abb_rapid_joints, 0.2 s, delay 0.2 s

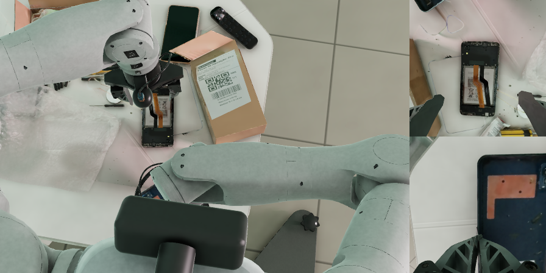R joints -30 -69 -11 -116 -25 54 77, 201 32 53, 0 3 -100, 73 69 2, 1. L joints 10 -45 6 -96 10 -24 -75, 397 137 129, -5 -6 -100, -24 97 -5, 82. Camera 3 -36 1105, 32 5 -95, 16 -99 0
T_ROB_R: MoveAbsJ [-29.6,-68.8,-11.3,-115.7,-25.1,53.9,77.5], vmax, fine, tool0;
T_ROB_R: g_MoveTo 0.7;
T_ROB_L: MoveAbsJ [10.4,-45.4,6.3,-95.9,10.0,-23.6,-74.7], vmax, fine, tool0;
T_ROB_L: g_MoveTo 82.2;

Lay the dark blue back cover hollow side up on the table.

T_ROB_R: MoveAbsJ [-30.3,-70.5,-14.3,-112.5,-24.0,53.5,74.6], vmax, fine, tool0;
T_ROB_R: g_MoveTo 0.0;
T_ROB_L: MoveAbsJ [8.9,-48.3,12.5,-95.5,15.0,-21.7,-70.5], vmax, fine, tool0;
